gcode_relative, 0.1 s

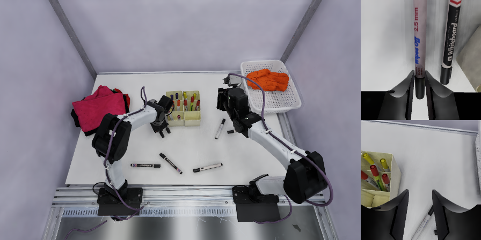R 392 -167 229, 92 13 -36, 14 -99 1, 34. L 330 143 36, 33 18 -93, 48 -88 0, 15. Camera -160 16 970, 51 1 -86, 0 -100 -2

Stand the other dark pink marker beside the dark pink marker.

T1 G91 G1 X0.8 Y-11.9 Z1.4 A0.1 B0.4 C-0.2 S34.6
T2 G91 G1 X-0.2 Y0.0 Z-0.8 A0.0 B0.0 C0.0 S0.0
